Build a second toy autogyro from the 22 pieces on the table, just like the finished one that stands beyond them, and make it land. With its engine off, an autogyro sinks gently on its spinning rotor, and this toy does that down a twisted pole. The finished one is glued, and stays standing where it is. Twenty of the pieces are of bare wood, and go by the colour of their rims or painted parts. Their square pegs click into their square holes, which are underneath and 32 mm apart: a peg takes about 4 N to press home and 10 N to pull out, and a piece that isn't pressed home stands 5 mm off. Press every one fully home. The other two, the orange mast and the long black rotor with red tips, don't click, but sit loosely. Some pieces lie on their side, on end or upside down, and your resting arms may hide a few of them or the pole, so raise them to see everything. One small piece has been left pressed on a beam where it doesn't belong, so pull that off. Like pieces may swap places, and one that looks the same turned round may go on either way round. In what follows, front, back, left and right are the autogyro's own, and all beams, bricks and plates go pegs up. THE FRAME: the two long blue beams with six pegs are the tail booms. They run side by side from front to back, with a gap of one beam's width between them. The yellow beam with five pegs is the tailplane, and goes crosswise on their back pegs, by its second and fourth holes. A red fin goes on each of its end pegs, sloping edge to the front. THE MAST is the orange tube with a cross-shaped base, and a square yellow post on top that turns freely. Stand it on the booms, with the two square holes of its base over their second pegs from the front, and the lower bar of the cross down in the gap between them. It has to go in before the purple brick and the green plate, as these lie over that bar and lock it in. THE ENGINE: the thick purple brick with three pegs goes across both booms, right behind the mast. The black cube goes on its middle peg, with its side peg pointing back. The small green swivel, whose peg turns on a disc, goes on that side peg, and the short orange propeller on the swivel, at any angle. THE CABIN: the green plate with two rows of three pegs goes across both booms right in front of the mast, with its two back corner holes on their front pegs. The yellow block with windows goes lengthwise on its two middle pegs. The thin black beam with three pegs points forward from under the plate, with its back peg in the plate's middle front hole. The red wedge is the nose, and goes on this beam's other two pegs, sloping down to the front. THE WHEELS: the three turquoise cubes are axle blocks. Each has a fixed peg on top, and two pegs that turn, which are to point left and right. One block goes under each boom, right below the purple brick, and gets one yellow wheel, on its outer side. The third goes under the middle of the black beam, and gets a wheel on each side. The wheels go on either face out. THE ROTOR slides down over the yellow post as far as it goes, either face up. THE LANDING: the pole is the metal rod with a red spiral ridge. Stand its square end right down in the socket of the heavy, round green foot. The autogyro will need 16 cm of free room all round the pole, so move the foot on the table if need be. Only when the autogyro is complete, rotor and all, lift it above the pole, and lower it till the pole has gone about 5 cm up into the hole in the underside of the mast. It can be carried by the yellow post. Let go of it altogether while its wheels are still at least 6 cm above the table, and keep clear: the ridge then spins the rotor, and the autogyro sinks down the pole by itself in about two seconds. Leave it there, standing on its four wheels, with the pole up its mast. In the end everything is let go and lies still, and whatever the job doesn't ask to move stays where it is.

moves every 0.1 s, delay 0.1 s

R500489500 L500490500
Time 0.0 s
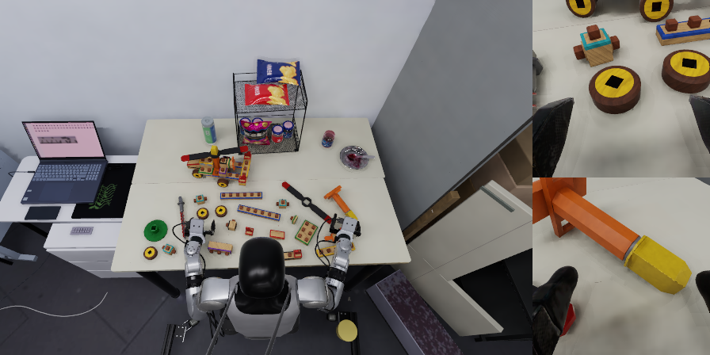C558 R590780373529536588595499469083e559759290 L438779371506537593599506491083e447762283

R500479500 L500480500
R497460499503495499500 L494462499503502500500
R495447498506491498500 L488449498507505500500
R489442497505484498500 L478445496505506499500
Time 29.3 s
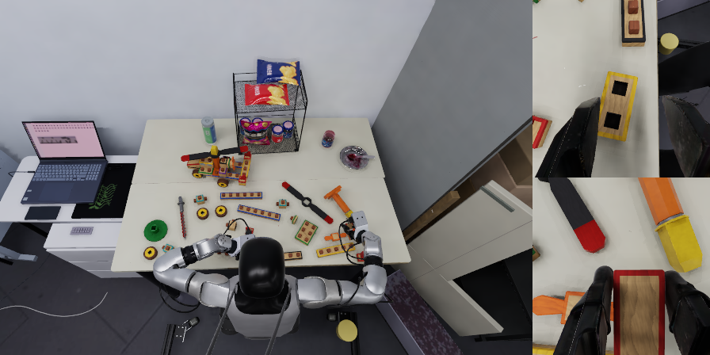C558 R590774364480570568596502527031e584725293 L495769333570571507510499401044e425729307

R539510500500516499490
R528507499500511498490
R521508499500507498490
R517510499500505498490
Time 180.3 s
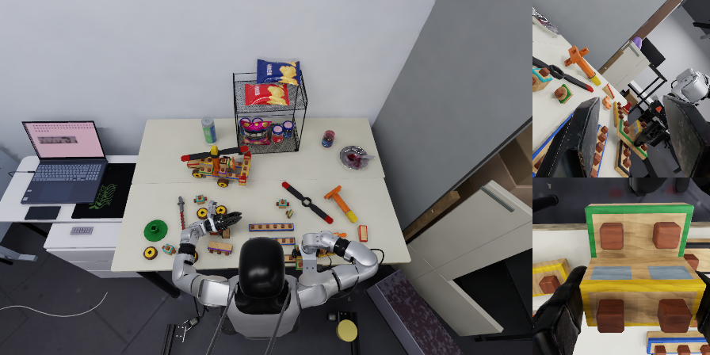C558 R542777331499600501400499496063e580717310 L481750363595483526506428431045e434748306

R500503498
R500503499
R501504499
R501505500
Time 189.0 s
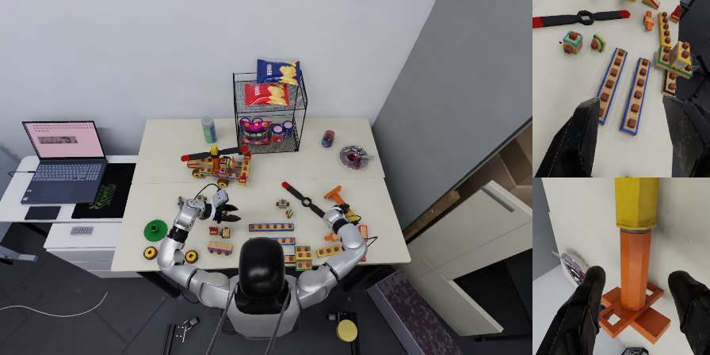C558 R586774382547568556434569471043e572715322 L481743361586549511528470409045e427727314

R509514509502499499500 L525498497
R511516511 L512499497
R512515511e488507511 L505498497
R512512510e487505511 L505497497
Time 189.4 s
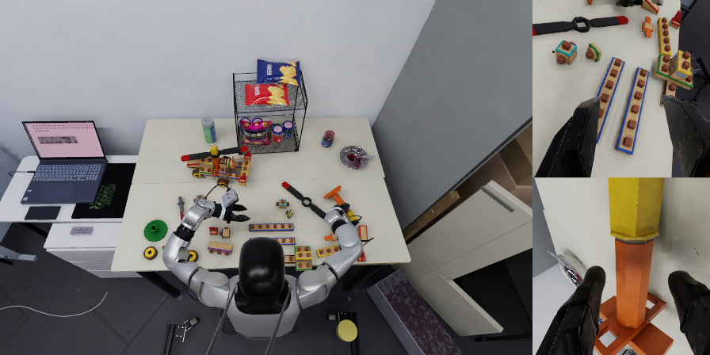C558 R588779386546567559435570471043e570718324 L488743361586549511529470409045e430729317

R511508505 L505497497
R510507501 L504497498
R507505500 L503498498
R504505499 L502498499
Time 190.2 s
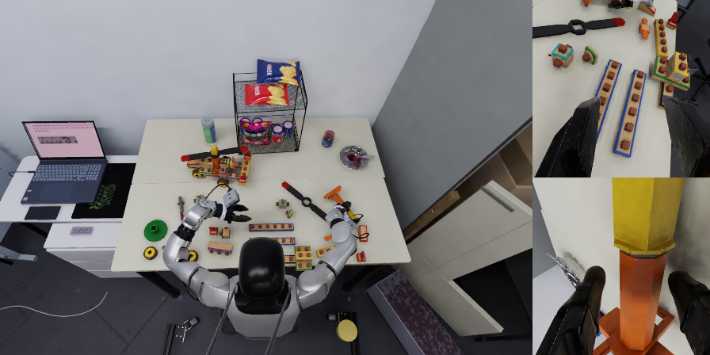C558 R590781389546566559435570472036e566720327 L489743360587549510527470408045e430729317

R502501498500500500472
R502501498499501500473
R501501499499501500473
R501501499499501500473
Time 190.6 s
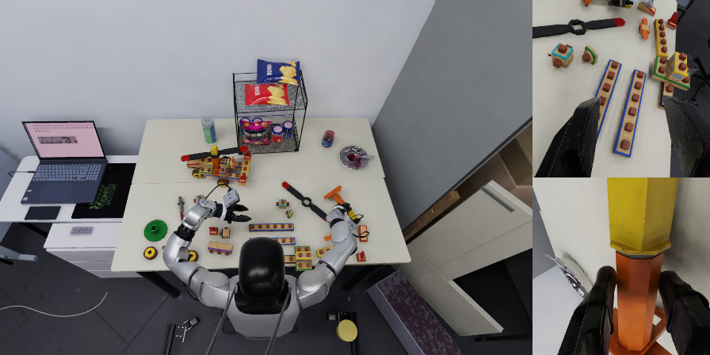C558 R591781389546566559435570472028e566720327 L489743360587549510527470408045e430729317

R500490499
R499480499
R492478499503502508490
R485482500506505515490
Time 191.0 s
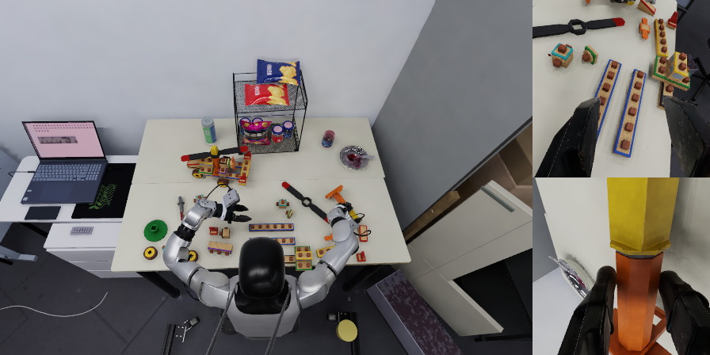C558 R591778388546568557434569472028e567717327 L489743360587549510527470408045e430729317

R480486499508506521490
R476485502509506522490
R475483502511505522490
R472483503511504522490
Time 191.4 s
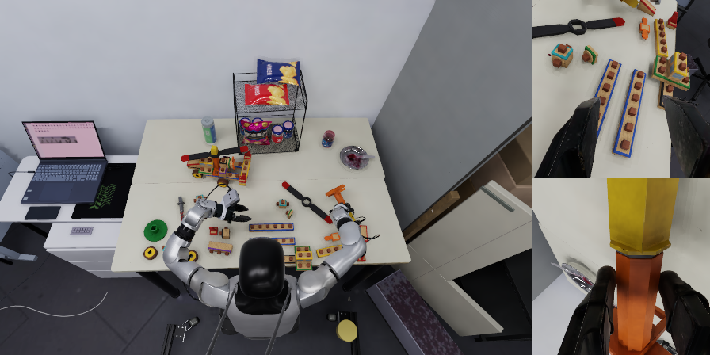C558 R587774385536573558418554482028e572712322 L489743360587549510527470408045e430729317

R471482503512504523490
R470482504513504523490
R471482503514504522490
R470483502513504522490
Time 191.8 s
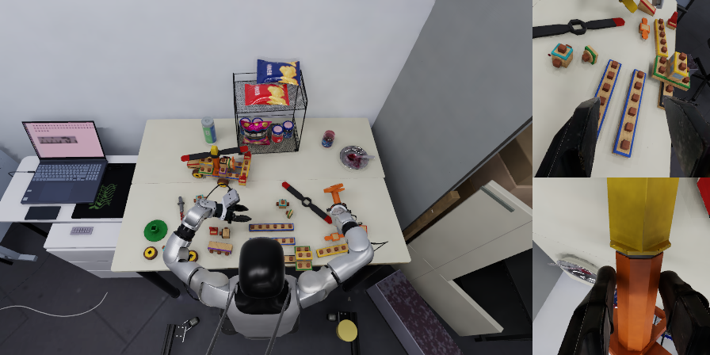C558 R580770384522574564406534493028e576709317 L489743360587549510527470408045e430729317

R470482502513505522490
R470481502513506523490
R471481502513506523490
R471480502513507523490
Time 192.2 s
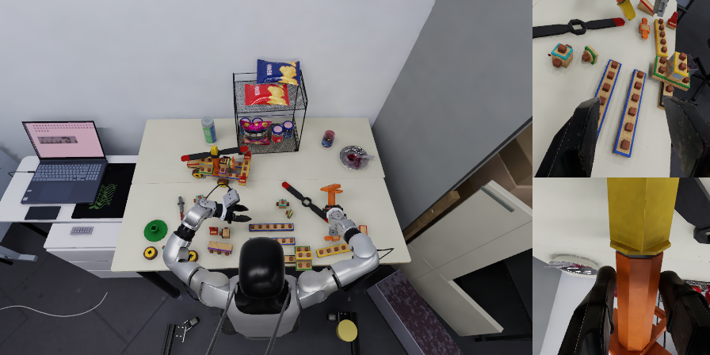C558 R572767382509570571401510502028e579709312 L489743360587549510527470408045e430729317

R471480502512507523490
R472480502511508523490
R474480501510508523490
R475481501509509523490
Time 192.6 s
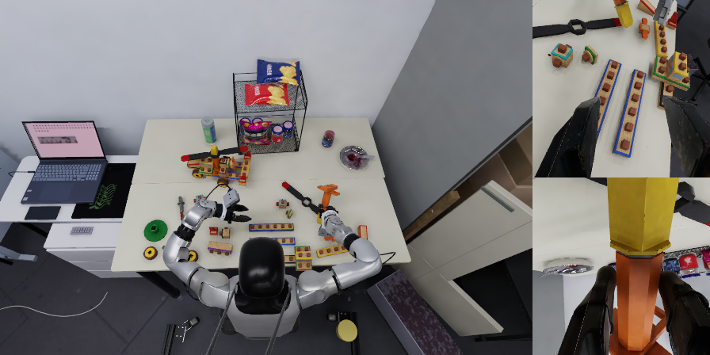C558 R564763380499563577402485511028e580709309 L489743360587549510527470408045e430729317

R476482500507509523490
R476482500506509523490
R477482500505509523490
R478483500505510523490
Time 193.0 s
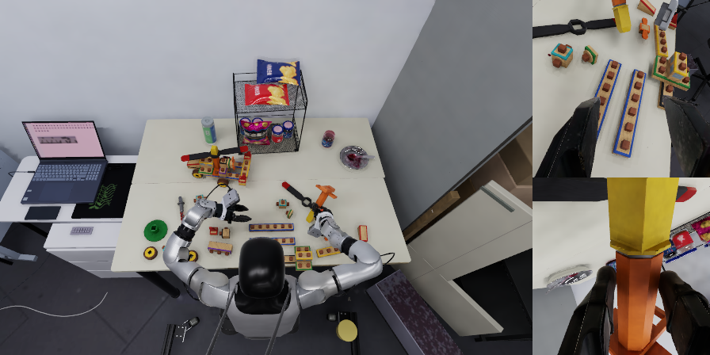C558 R556760379493559581411460521028e581710308 L489743360587549510527470408045e430729317

R478483500504509524490
R477484499503509524490
R477484499502509524490
R477485499502508523490
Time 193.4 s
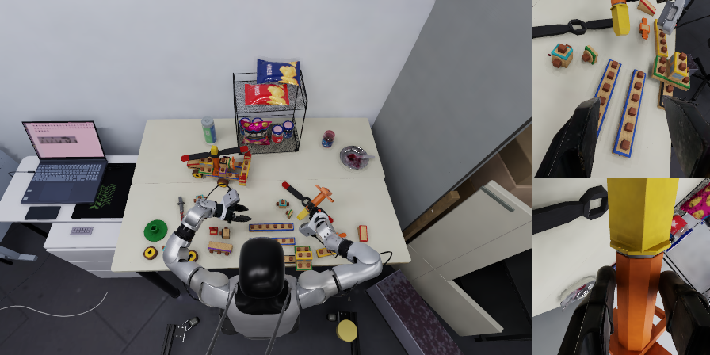C558 R550758377488555582428438531028e581711308 L489743360587549510527470408045e430729317

R479485499501508523490
R480486498500508523490
R480486498499508524490
R479486498498507524490
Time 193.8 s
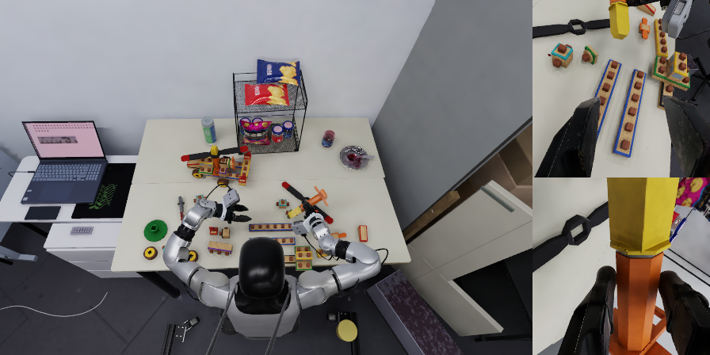C558 R544755376483554583450423539028e580712309 L489743360587549510527470408045e430729317

R480486498497506524490
R480486498497506523490
R480486498497505523490
R479486498496505523490
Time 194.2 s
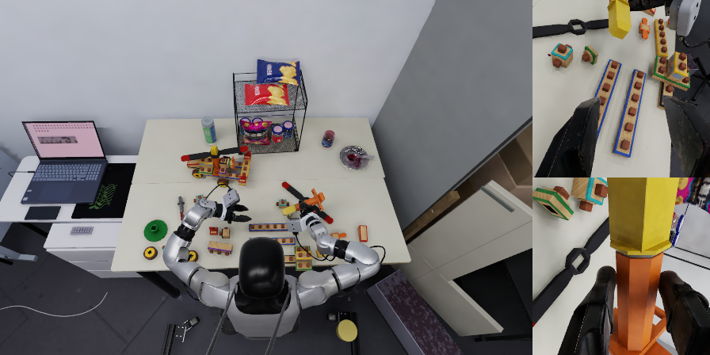C558 R538754375476553581476416548028e580713310 L489743360587549510527470408045e430729317

R481486498495505523490
R480486498495504524490
R480486498495503523490
R479485498495502523490
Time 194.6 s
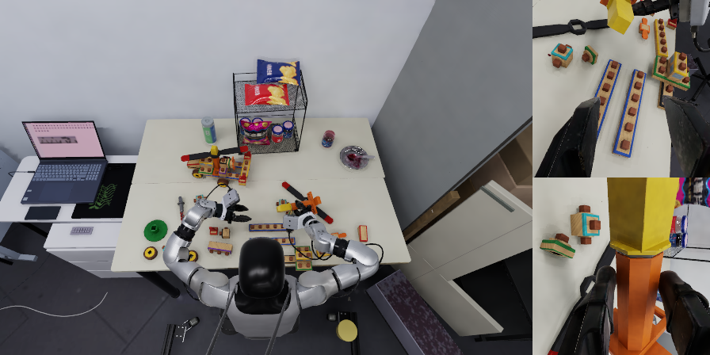C558 R533752373468554578502418557028e580714310 L489743360587549510527470408045e430729317

R480484498494502523490
R480485497493502523490
R479485497493501523490
R479485497493501523490
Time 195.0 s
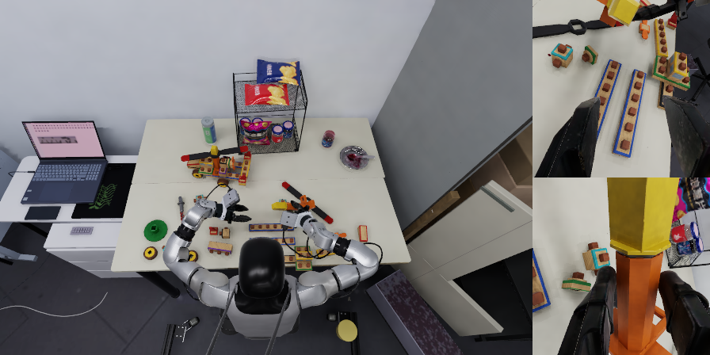C558 R527750372457552574524428565028e580716310 L489743360587549510527470408045e430729317

R479485498492501523490
R479484497492500523490
R479484497492499523490
R479484497491499523490
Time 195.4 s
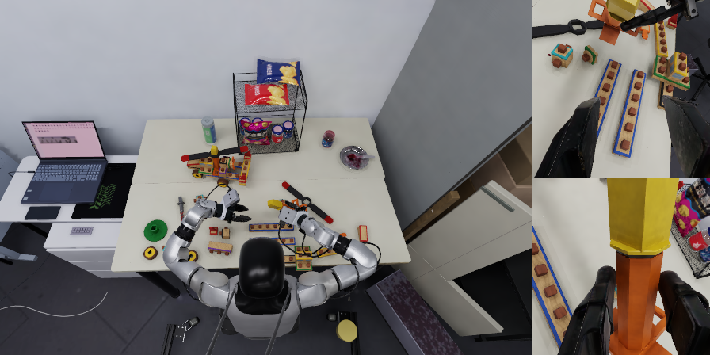C558 R520748370446549568542445573028e580718311 L489743360587549510527470408045e430729317

R478483497491498523490
R478484496490498522490
R478484495490498522490
R478483495490497522490
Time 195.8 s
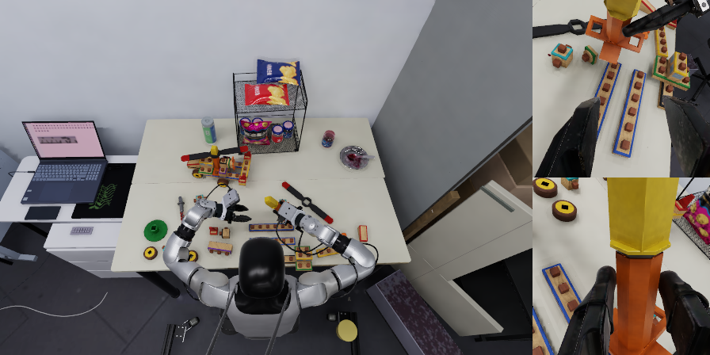C558 R514746369434544561552468579028e579720312 L489743360587549510527470408045e430729317

R478483495490497522490e497505505
R478482495490497522490
R477483494490496521490
R478484494491496519490
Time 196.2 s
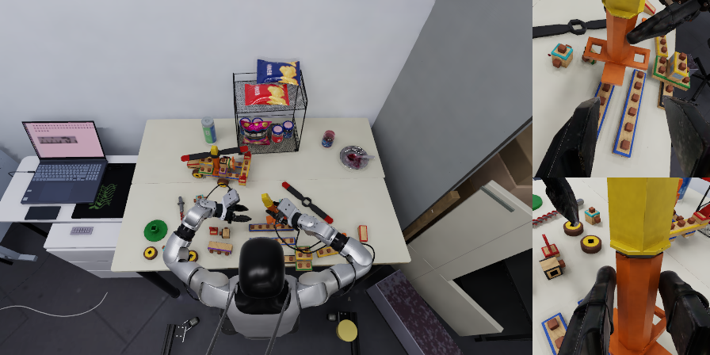C558 R507743367424535554555492583028e578723314 L489743360587549510527470408045e430729317

R483485496493497515490
R487485497495497512490
R489485497496498510490
R489485497497498510490
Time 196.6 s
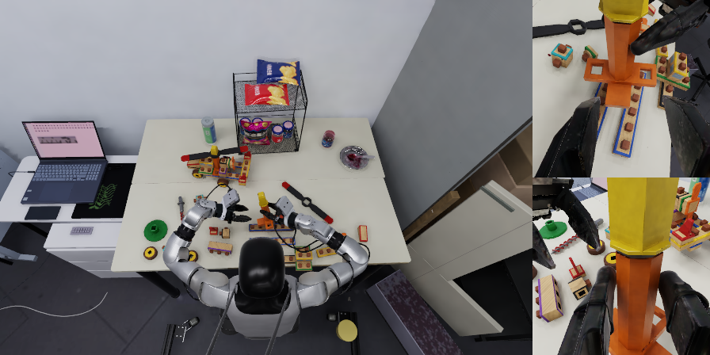C558 R502742366418530549553510584028e576726316 L489743360587549510527470408045e430729317

R489485497498498509490
R489484498499498509490
R490485498498498509490
R492485498500498507490
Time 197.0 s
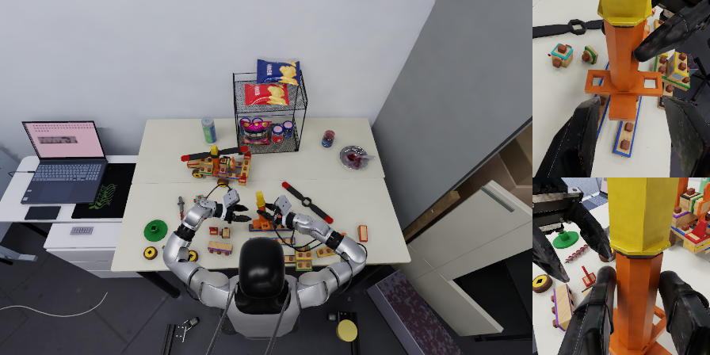C558 R499741365415526546551519584028e575727317 L489743360587549510527470408045e430729317

R495486499501499505490
R496487499502499504490
R497487499503499504490
R497487499503499503490
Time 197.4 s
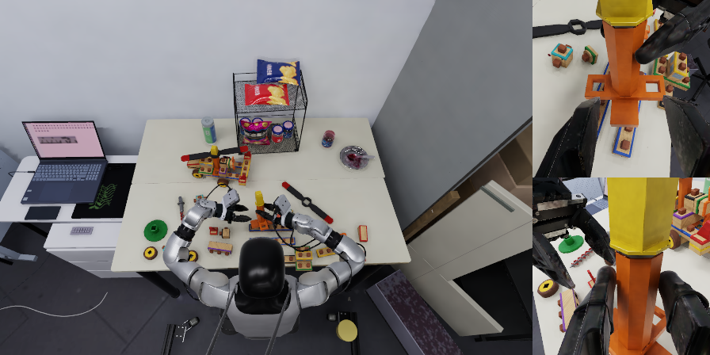C558 R498740365414525545550522584028e574728317 L489743360587549510527470408045e430729317

R497488499503499503490
R497491498502499502490
R498494499
R499497499
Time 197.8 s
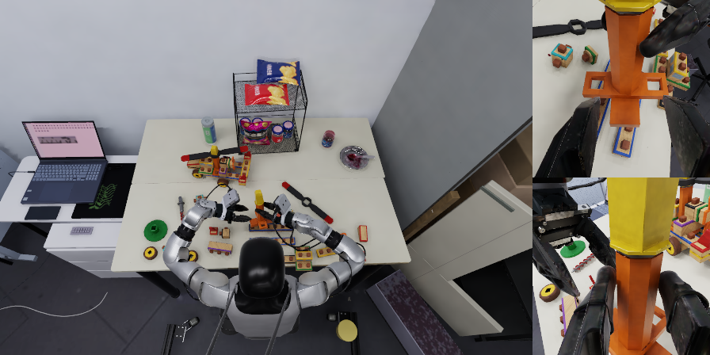C558 R497738365413522545549521584028e574728317 L489743360587549510527470408045e430729317

hold
hold
hold
hold
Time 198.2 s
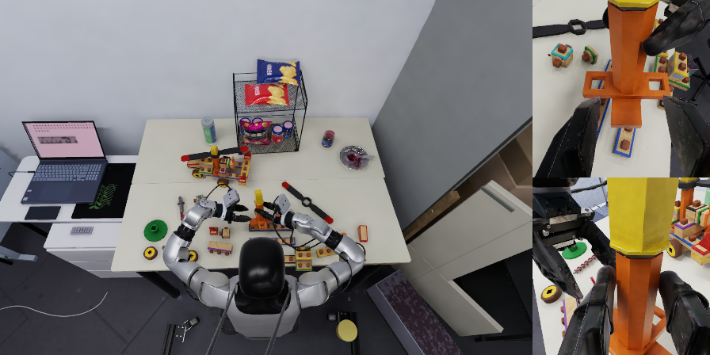C558 R497737365413521545549521585028e574728317 L489743360587549510527470408045e431729317

L511506502
L522511505501501502500
L523512505
L516512504
L508511503
